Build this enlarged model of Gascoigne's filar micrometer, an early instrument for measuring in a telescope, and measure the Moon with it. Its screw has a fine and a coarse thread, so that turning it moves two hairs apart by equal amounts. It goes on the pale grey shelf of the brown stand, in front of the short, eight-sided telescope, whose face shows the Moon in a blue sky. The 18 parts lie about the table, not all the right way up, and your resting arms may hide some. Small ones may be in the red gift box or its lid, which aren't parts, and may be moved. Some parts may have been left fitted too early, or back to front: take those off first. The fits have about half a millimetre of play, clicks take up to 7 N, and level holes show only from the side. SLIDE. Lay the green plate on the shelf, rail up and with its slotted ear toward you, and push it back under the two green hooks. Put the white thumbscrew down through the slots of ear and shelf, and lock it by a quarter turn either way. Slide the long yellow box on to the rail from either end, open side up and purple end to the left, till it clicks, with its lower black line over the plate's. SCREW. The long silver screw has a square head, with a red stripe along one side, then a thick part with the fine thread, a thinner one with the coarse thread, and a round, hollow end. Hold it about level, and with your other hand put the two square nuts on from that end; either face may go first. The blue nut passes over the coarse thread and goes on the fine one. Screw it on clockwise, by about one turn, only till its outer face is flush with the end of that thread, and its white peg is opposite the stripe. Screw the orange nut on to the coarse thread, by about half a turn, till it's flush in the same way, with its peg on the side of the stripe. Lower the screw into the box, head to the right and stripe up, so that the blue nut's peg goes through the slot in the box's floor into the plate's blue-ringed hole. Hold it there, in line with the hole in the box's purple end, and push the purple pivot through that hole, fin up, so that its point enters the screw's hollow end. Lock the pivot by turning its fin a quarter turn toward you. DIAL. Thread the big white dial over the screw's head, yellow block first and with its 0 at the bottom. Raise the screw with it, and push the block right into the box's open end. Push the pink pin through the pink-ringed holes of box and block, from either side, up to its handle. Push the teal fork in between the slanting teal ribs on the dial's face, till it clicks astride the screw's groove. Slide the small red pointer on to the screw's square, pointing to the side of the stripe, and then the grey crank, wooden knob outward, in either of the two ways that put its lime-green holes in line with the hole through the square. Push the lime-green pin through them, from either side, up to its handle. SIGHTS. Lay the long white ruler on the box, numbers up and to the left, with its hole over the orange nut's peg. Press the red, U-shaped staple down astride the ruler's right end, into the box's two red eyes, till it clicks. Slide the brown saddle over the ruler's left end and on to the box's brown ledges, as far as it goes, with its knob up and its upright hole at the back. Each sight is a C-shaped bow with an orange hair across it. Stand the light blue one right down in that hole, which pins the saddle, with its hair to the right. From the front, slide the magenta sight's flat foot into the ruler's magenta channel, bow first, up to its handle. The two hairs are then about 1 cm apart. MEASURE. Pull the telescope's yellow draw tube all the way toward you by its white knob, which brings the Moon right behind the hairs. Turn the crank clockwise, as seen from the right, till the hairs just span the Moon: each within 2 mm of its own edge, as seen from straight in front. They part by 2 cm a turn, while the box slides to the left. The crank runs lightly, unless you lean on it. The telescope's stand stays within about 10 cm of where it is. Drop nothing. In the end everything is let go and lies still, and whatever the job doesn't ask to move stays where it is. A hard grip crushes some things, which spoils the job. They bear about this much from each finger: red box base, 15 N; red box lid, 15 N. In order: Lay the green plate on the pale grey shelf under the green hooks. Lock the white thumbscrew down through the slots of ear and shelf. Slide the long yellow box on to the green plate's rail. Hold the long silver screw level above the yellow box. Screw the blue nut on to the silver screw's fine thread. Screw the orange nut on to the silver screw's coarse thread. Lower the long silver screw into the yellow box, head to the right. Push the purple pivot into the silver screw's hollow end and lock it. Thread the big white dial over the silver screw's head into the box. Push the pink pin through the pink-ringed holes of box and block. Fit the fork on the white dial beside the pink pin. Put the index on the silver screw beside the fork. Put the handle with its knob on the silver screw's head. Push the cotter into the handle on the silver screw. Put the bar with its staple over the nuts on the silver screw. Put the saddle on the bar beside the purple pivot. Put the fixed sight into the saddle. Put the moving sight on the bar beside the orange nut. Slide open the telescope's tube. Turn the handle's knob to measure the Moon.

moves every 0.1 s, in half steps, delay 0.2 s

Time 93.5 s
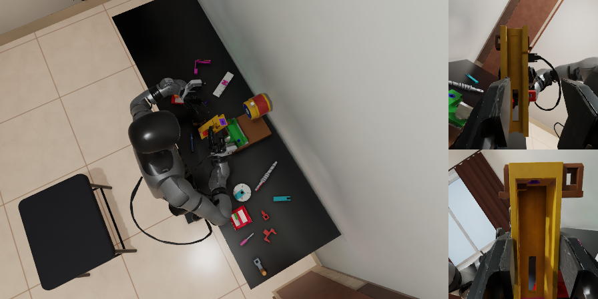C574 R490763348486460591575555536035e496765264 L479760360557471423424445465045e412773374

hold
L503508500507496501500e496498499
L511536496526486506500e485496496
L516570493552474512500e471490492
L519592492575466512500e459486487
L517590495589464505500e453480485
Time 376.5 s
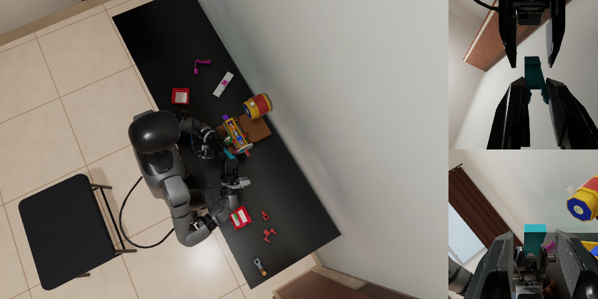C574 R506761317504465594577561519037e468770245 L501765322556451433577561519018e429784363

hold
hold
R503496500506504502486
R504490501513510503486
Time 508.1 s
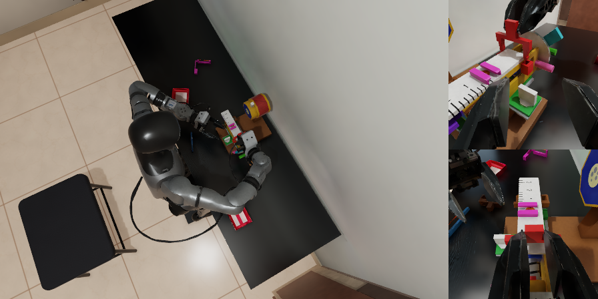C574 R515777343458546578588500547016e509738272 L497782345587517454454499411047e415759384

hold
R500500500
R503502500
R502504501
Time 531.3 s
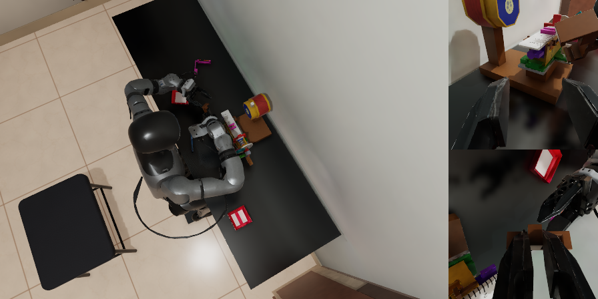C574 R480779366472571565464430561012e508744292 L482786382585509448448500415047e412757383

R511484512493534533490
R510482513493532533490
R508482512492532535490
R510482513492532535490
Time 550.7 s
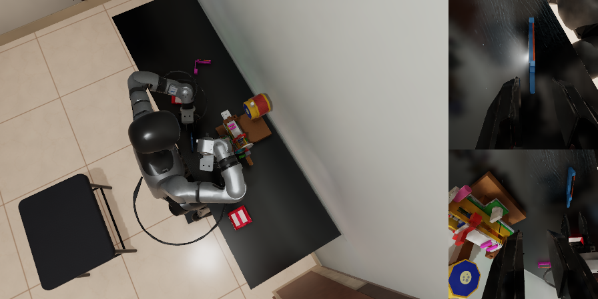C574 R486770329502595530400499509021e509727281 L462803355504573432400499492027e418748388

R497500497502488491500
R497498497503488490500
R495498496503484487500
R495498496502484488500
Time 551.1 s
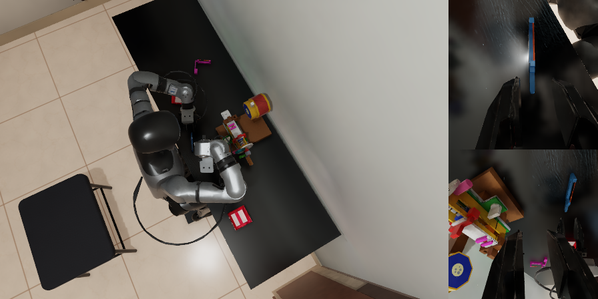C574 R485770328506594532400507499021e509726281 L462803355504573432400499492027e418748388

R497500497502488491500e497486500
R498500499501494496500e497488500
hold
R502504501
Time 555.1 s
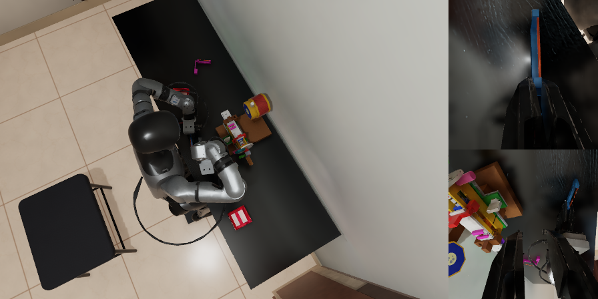C574 R484770327509593534401513491021e508724281 L462814348504573431400499493006e419757386

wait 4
L500472500
L500446500
L511424493
L524418486494502495496
L545416480492500491495
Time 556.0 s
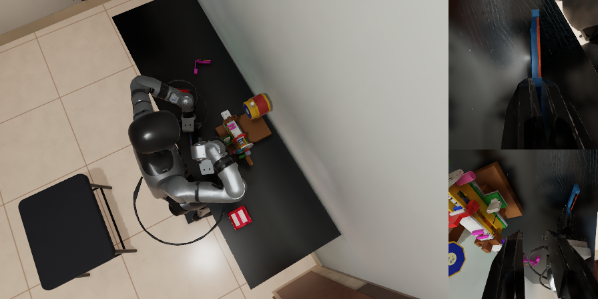C574 R484770327509593534401513491021e508724281 L462810349505574433400499492006e419753387

L556416479492500488495
L567414475492498488495
L569416476490498487495
L569416476489498488495
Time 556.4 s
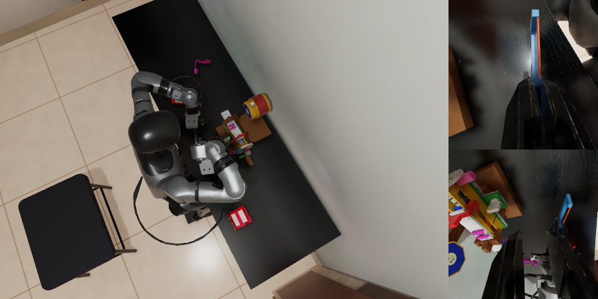C574 R484770327509593534401513491021e508724281 L470795346509571430400505492006e422749388

L570418477490498490495
L545446485494498495495
L520476498
L502494504
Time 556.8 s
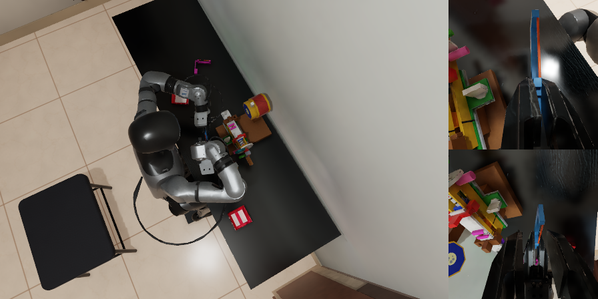C574 R484770327509593534401513491021e508724281 L484780341515566426401513492006e430751389

L503494503
L504494501
L504494501
L504496501
L503496500
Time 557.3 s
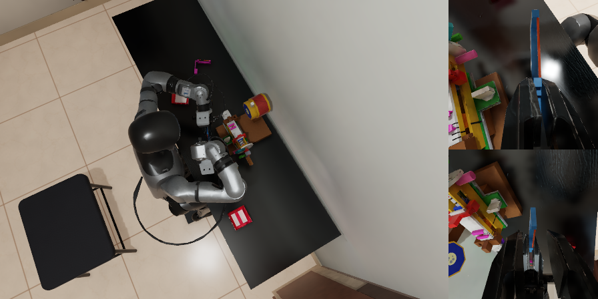C574 R484770327509593534401513491021e508724281 L483780342514566426401511491006e431751389

hold
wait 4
R500506503
R501514506
R502518507
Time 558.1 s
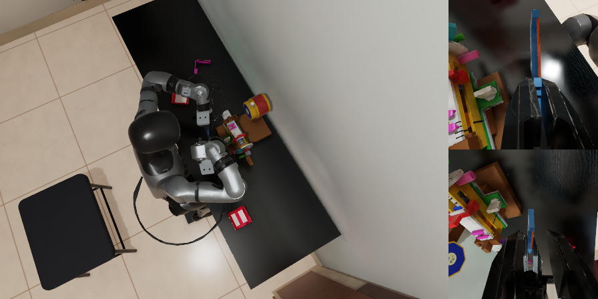C574 R484770327509594534401513491021e508725281 L484780342515566426401512491006e431751389

R505518507
R505514507
R505514507
R503512505
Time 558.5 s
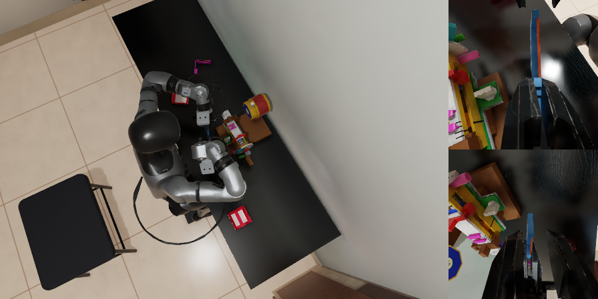C574 R484773328508594534401512490021e509727282 L484780342515566426401512491006e432751389

R503512505
R502508504
R502508504
R502508504
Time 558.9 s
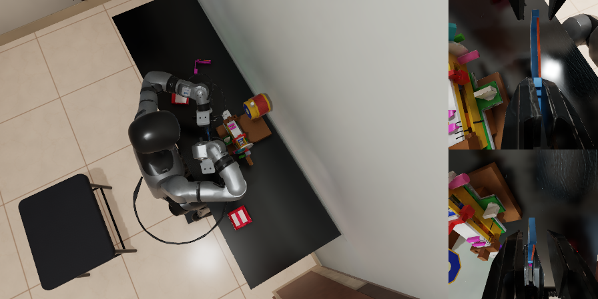C574 R485775329509594534401513491021e509729283 L484780342515566426401512491006e432751389

R502510504
R502510504
R500510503
R502508504
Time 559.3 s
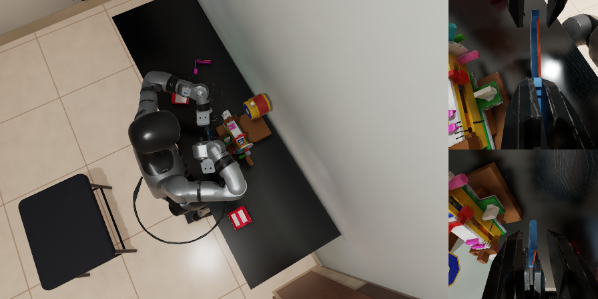C574 R485777329509594534401513491021e509730284 L484780342515566426401512491006e432751389

R502508504
R502508504
R500510503
R500506503
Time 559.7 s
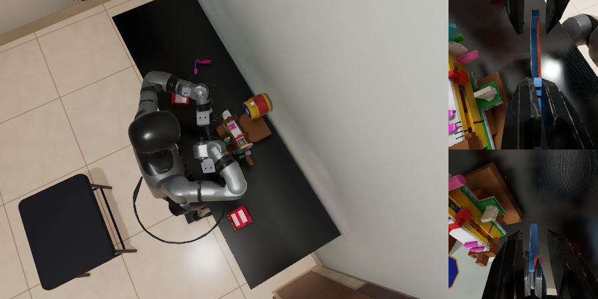C574 R485778330509594534401513491021e509732284 L484780342515566426401512491006e432751389

hold
hold
hold
hold
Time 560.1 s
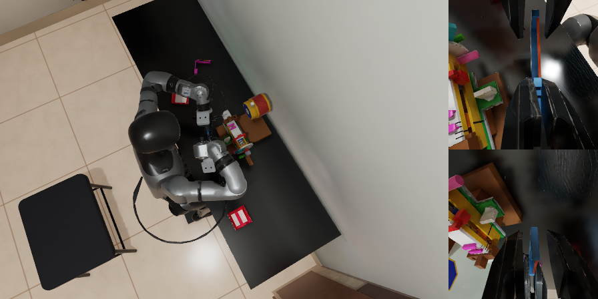C574 R485779330509594534401513491021e510733284 L484780342515566426401512491006e432751389

R500500500500500500478
R500500500500500500478
R500500500500500500491
R500500500500500500495
R500500500500500500495
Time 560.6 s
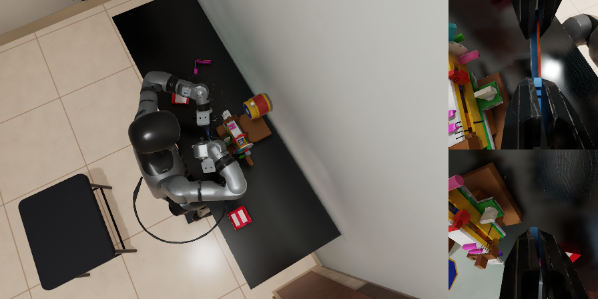C574 R485779331509594534401513491006e510733284 L484780342515566426401512491006e432751389

R500500500500500500495
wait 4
L500500500500500500516
L500500500500500500516
L500500500500500500512
hold
hold
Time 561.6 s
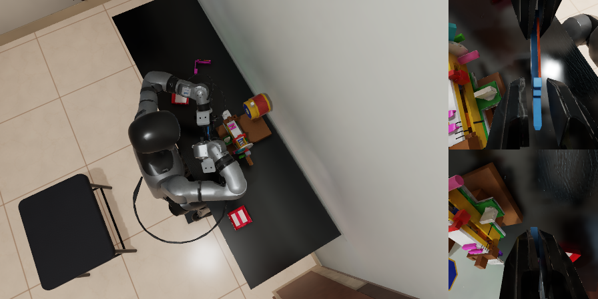C574 R485779330509594534401513491006e510733284 L484780342515566426401512491019e432751389

hold
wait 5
L498492509500500500530
L496484517500500500530
L497478526500498500518
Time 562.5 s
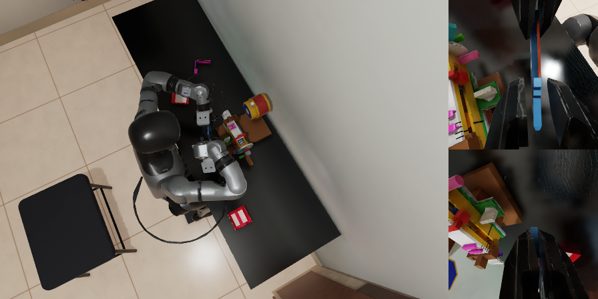C574 R485779330509594534401513491006e510733284 L484780342515566426401512491026e431750389

L497476529
L497476529
L498480522
L492484519497492495500
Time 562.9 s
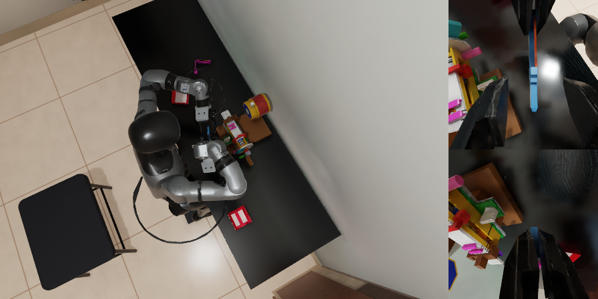C574 R485779330509594534401513491006e510733284 L483776346514566426401512491049e429748390

L484486520495484491500
L483486517493484489500
L483488505490482484500
L483496496488476480500
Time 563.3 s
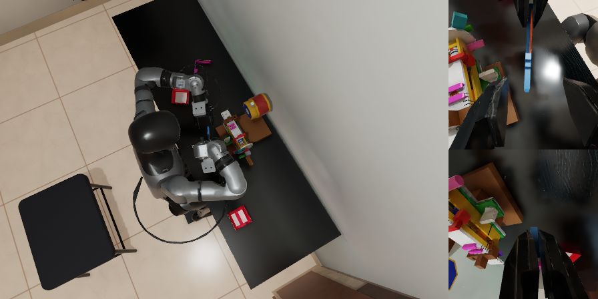C574 R485779330509594534401513491006e510733284 L480775350520565427402513485049e424744389

L484498495491478482500
L492490491488476477500
L492492494485470475500
R502488504498508509495 L490500502484468479500
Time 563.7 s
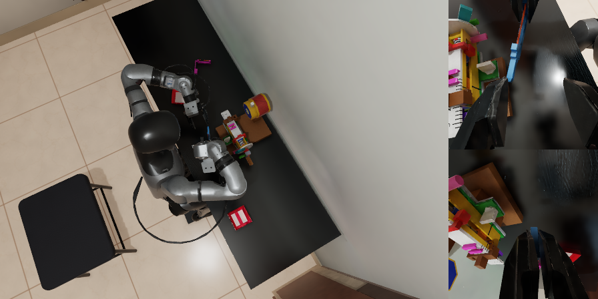C574 R485779330509594534401513491006e509733284 L476776350535560428406519470049e416733386

R505478509496518517495 L497500503482468478500
R507474511495522522495 L496508507487474484500
R507474511497524523495 L499516514490474490500
R507472511495526525495 L505516519490472490500
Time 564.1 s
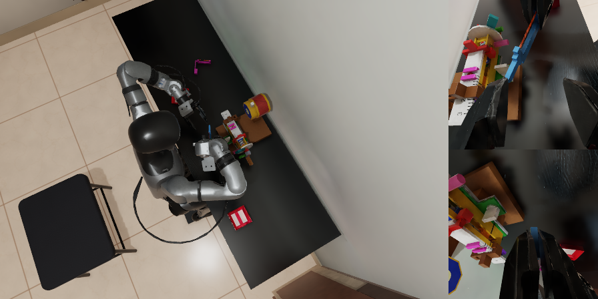C574 R486777332506594532400507498006e509731284 L476775351558546433419530450049e416724384

R507474511497524523495 L508518522491474492500
R505476509495522522495 L511518524492476494500
R505476509495522522495 L514518524492476494500
R505474509495522522495 L517518527492476491500
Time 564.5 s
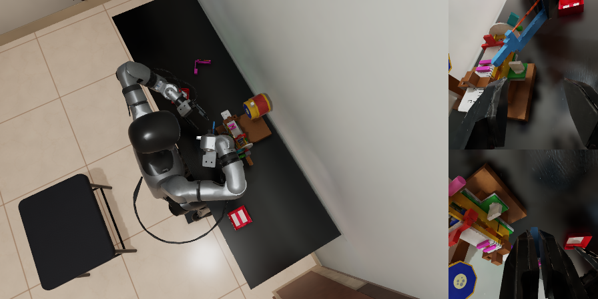C574 R487773334499595530401496510006e509728284 L479775353570538439428533439049e416726384

R503480505496518517495 L508518522495482496500
R505480507496518517495 L509520523495482496500
R505478509498518519495 L511520524495480496500
R507474511496522520495 L517520527494476492500
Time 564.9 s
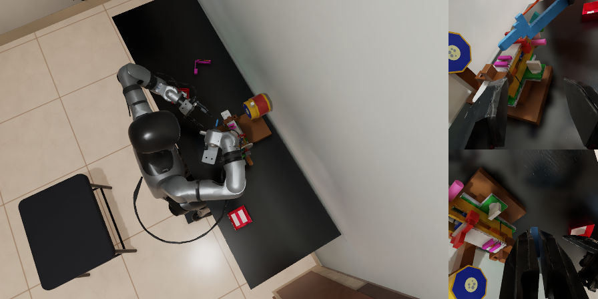C574 R488770335492596528404486522006e509726285 L483776357580529447440534428049e414732386

R504480508497516516495 L509520520497482497500
R504476508496520517495 L501518511499490502500
R507472511495522522495 L493516505501496506500
R506470512497524523495 L492514501
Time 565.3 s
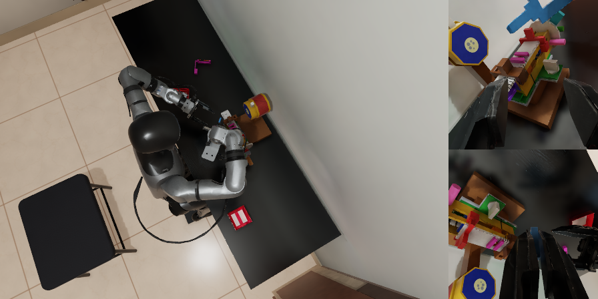C574 R489767337487595527408478532006e508724285 L486777360586522455450535421049e414736386

R506470512495524525495 L492514501
R504470514495524525495 L492512501
R506470515497524523495 L494508501
R504470514497524523495 L496506499
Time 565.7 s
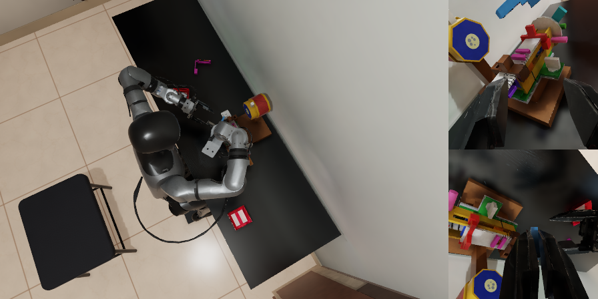C574 R491762339479594527416469544006e508722286 L486778361587523456450534420049e413736386

R506466515497526526495
R504468514497524523495
R506468515498524524495
R505466517498524524495
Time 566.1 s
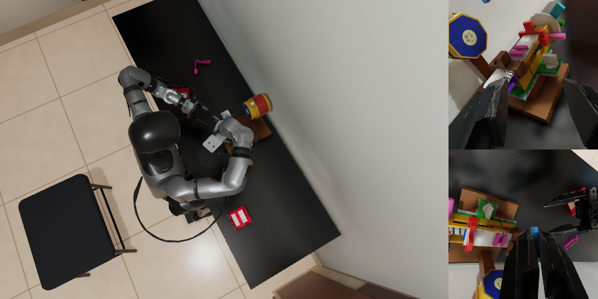C574 R492758341471592527428460557006e507721287 L485779361586525456450534420049e413736386

R505468517497524523495
R505466517497524523495
R507464516497526526495e492482506
R506466515498524524495e492480506
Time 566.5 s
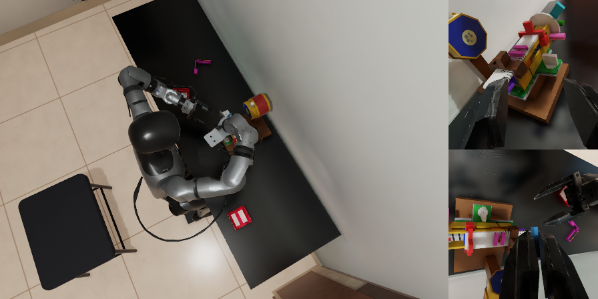C574 R493754343464588530442454567006e507720288 L485779361586525456450534420049e413736386

R509468515497526526495
R508470519496530530495
R507474516498524522495
R507478516497524523495
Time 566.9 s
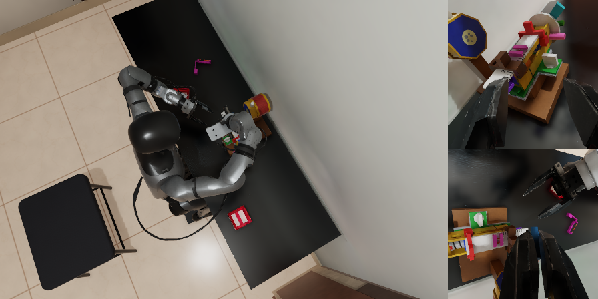C574 R495749346456583533462449577006e506718289 L485779361586525456450534420049e413736386

R509482518497528526495
R511486522496534533495
R514494521495536535495
R515498523496538533495
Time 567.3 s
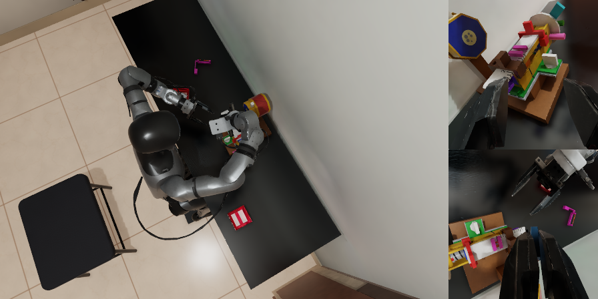C574 R496747348451579537478448582006e506718290 L485779361586525456450534420049e413736386

R514502524496538533495
R515504523496538533495
R515504523495536535495
R515502523495536535495
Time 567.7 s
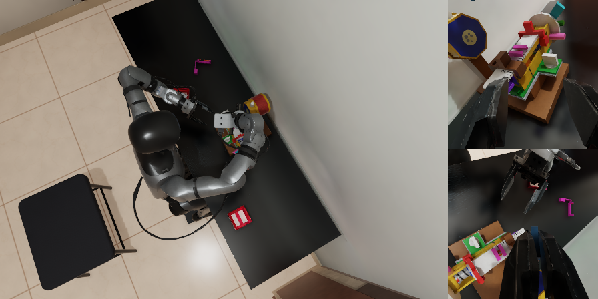C574 R498749352446571545506450586006e507720289 L485779361586525456450534420049e413736386

R515502523496536533495
R514502524496536533495
R515502523496536533495
R518502522495538535495
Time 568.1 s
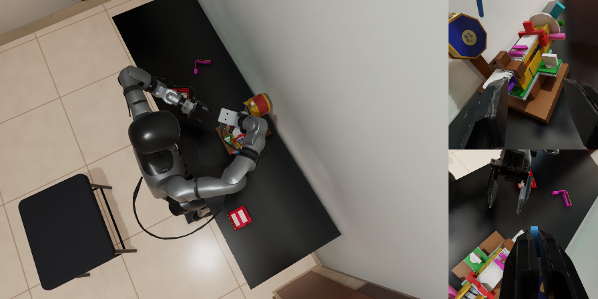C574 R500751356443563554533457584006e507723288 L485779361586525456450534420049e413736386

R516502521495538535495
R516502521495538535495
R516502521496536533495
R518502522496536533495
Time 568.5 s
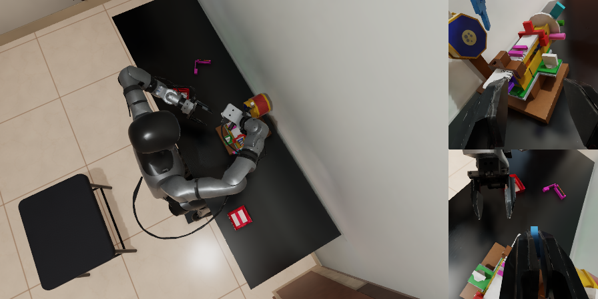C574 R502753359445554563557469576006e508724288 L485779361586525456450534420049e413736386

R518500520496534530495
R513498516498526522495
R510498513499522520495
R513498513499522520495
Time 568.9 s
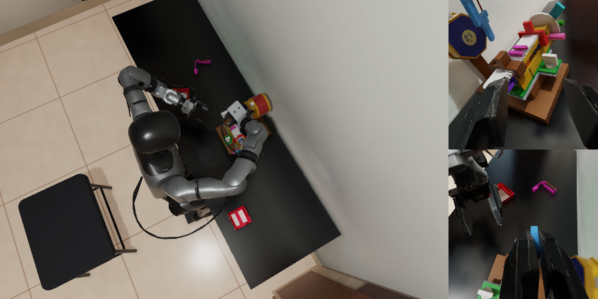C574 R504755363449548572575484564006e508726287 L485779361586525456450534420049e413736386

R513496513498522522495
R510492510500516516495
R505494509501510511495
R504496511502506507495
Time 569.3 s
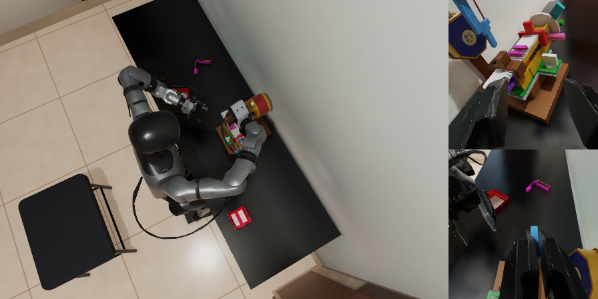C574 R506757364454545577584495554006e509727287 L485779361586525456450534420049e413736386

R504496511503506505495
R507496511505506504495
R506496508503506503495
R505494509502504504495
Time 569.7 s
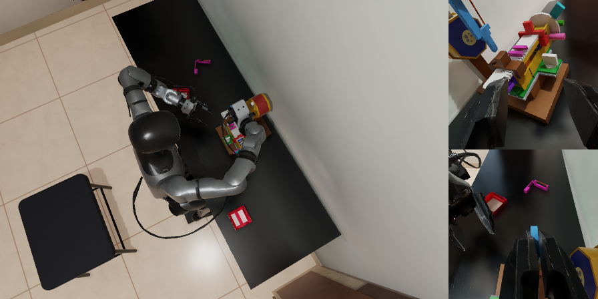C574 R506758365455544578586497552006e509728288 L485779361586525456450534420049e413736386

R508494509503504505495
R508496509503504505495
R506496508505504504495
R505494509503504503495
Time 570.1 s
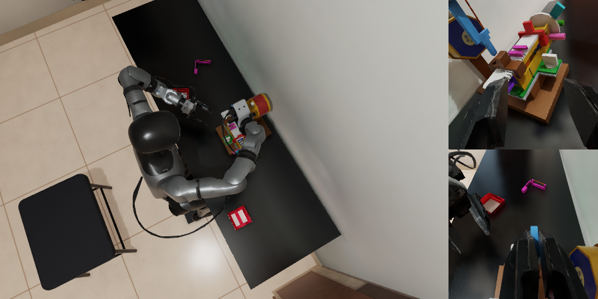C574 R507760367456544579587499549006e509729289 L485779361586525456450534420049e413736386

R505496509503504503495
R505496509503506505495
R506496508503506505495
R506494505
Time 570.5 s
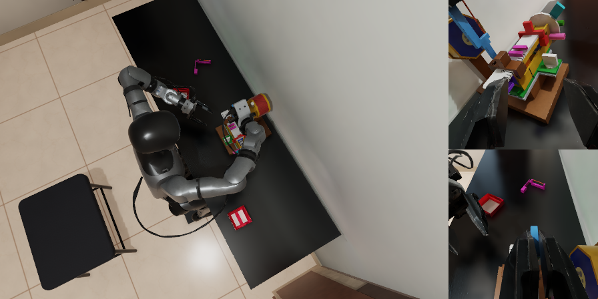C574 R507761367456543579587500549006e509729289 L485779361586525456450534420049e413736386

R505490504
R505488504
R502488504
R502488504
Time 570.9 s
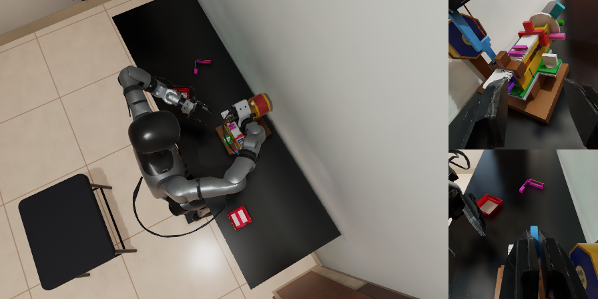C574 R508761368457542579588501547006e509730290 L485779361586525456450534420049e413736386

R502490504
R500492503
R502494501
hold
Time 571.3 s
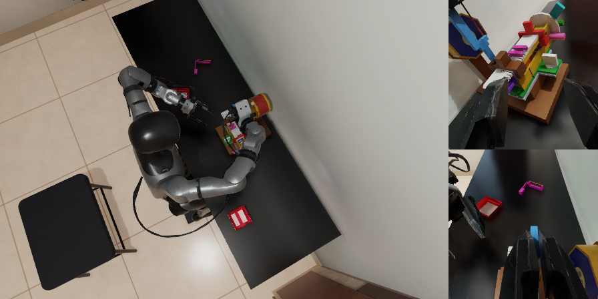C574 R508761368457541580588502547006e509730290 L485779361586525456450534420049e413736386

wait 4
R501504498500500497495
R501506498
R504510498
R505512497498500496495
R505512497
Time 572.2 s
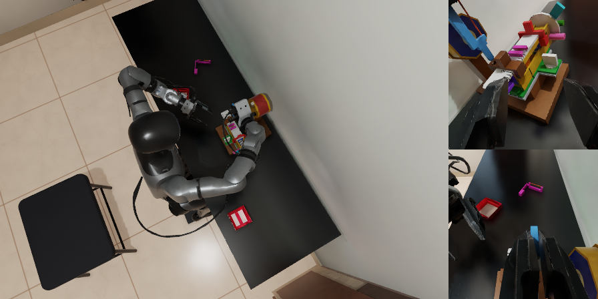C574 R508760368457541580588501547006e509730290 L485779361586525456450534420049e413736386

R504512495
R503510497
R503510497
R501508498
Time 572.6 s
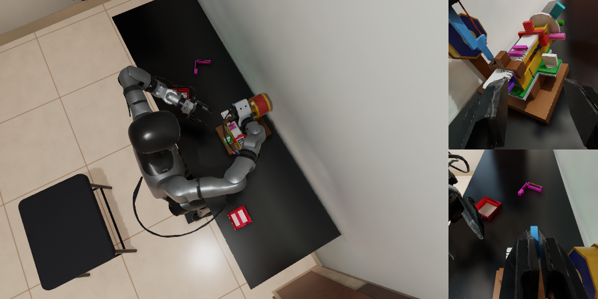C574 R508760368457541580588500547006e509730290 L485779361586525456450534420049e413736386

R501506498
hold
hold
hold
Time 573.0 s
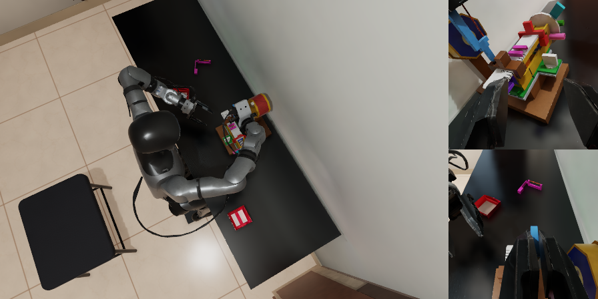C574 R508761368457542580588500547006e509730290 L485779361586525456450534420049e413736386

hold
R500502500
R500504500
R500504500
hold
R499504502
hold
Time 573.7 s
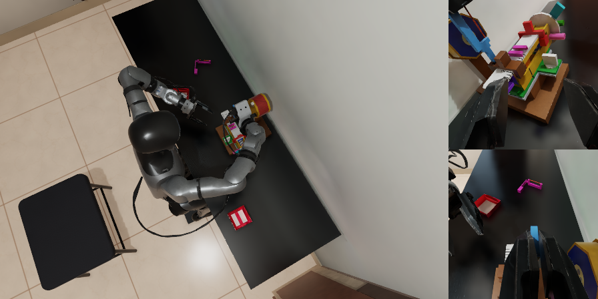C574 R508762368457542580588500547006e509731289 L485779361586525456450534420049e413736386

hold
R499502502
R499506502
R500508500
R500506500
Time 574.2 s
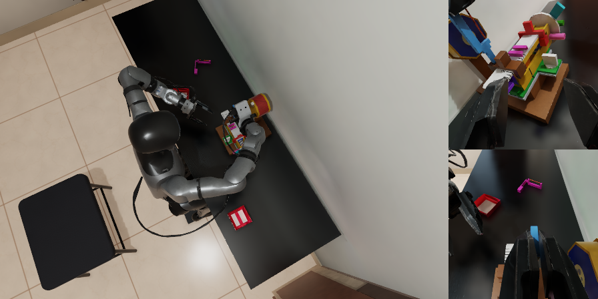C574 R508763368458542580588500547006e509731290 L485779361586525456450534420049e413736386

hold
hold
hold
R499504502
